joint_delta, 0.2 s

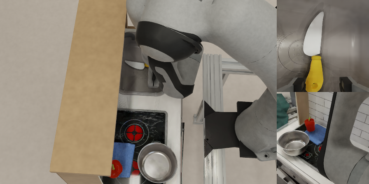R joints -5 51 -25 -145 -8 200 32, 319 -263 -22, 0 -31 -95, 0 -95 31, 45. Camera 333 351 1033, 3 -42 -91, -100 -7 0

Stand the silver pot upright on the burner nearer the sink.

R539420469449496465494501
